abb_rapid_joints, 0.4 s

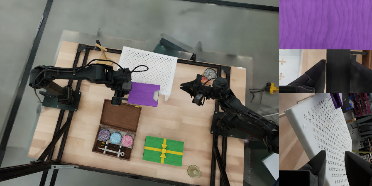R joints -42 52 21 14 -33 -78, 136 -180 201, 14 95 -26, 40 19 90, 17. L joints 14 87 73 -53 5 13, 65 112 186, 0 -41 -91, -100 0 0, 20. Camera -198 -5 1147, 27 4 -96, 16 -99 0
T_ROB_R: MoveAbsJ [-42.3,52.1,20.6,14.2,-32.5,-78.3], vmax, fine, tool0;
T_ROB_R: g_MoveTo 16.9;
T_ROB_L: MoveAbsJ [14.4,87.1,73.0,-53.1,4.8,12.7], vmax, fine, tool0;
T_ROB_L: g_MoveTo 19.9;

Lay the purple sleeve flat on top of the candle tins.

T_ROB_R: MoveAbsJ [-34.3,43.4,25.4,-5.1,-21.3,-68.9], vmax, fine, tool0;
T_ROB_R: g_MoveTo 17.4;
T_ROB_L: MoveAbsJ [3.4,80.6,62.1,-48.1,0.7,3.4], vmax, fine, tool0;
T_ROB_L: g_MoveTo 0.0;
